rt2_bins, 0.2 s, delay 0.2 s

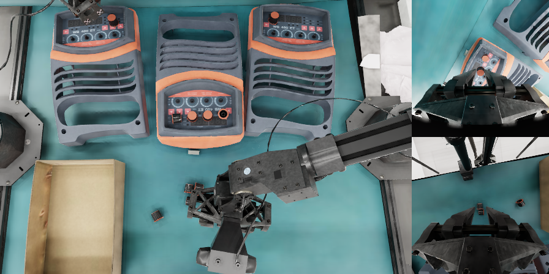R -187 -54 65, -39 8 -92, 19 98 1, 31. L 272 228 127, 6 -10 -99, -82 -58 1, 20. Camera -128 -12 675, 20 -2 -98, -2 -100 1

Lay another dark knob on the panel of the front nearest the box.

0 128 128 115 128 128 128 129 128 127 120 128 127 128 228
